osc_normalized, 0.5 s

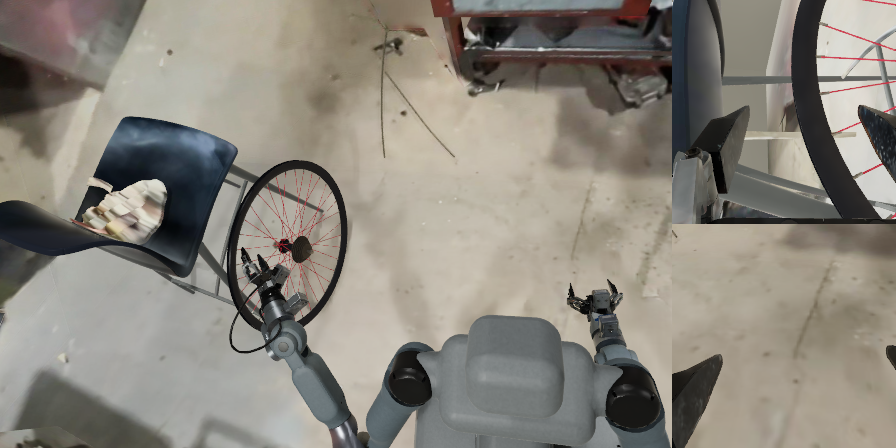R 304 -206 221, 81 13 -57, 15 -99 -2, 101. L 287 715 603, 80 58 -19, -6 -24 -97, 69. Camera 4 -5 1959, 25 32 -91, 9 -95 -31

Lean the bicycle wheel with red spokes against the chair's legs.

[0.000, 0.000, 0.000, 0.000, 0.000, 0.000, -1.00, -0.009, -0.005, 0.002, 0.000, 0.000, 0.000, -0.37]
